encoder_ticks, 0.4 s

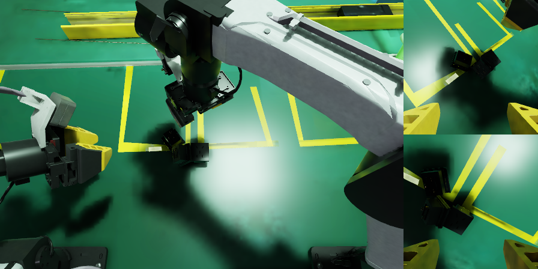R joints 49 125 122 -83 2 17, 286 19 141, 5 3 -100, 53 -85 0, 53. L joints 4 48 34 -44 47 18, 204 201 159, 41 -71 -58, -59 -69 42, 57. Camera 52 13 563, 39 0 -92, 0 -100 0
2607,3471,3433,1102,2066,2244,53,2088,2595,2440,1545,2584,2255,57

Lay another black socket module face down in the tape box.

2661,3556,3571,1060,2069,2263,53,2088,2595,2440,1545,2584,2255,57
